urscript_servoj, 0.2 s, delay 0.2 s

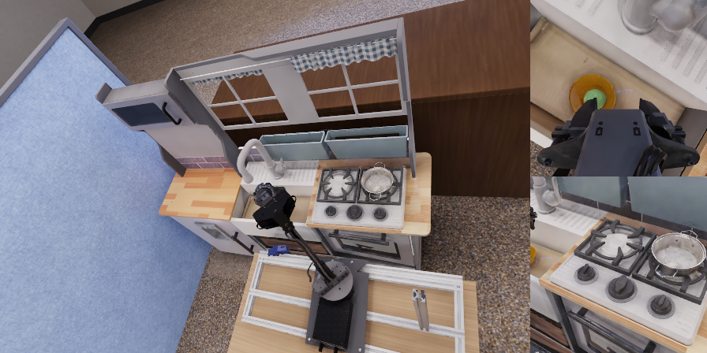R joints 48 22 19 -22 25 34, 280 280 28, 40 20 -89, 54 -84 6, 44. Camera -202 -259 966, 45 49 -75, 27 -87 -41
servoj([0.8395, 0.3787, 0.3307, -0.3880, 0.4419, 0.5876])
rq_move(56)

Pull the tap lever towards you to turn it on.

servoj([0.8339, 0.3307, 0.2872, -0.9514, 0.5621, 1.3421])
rq_move(97)
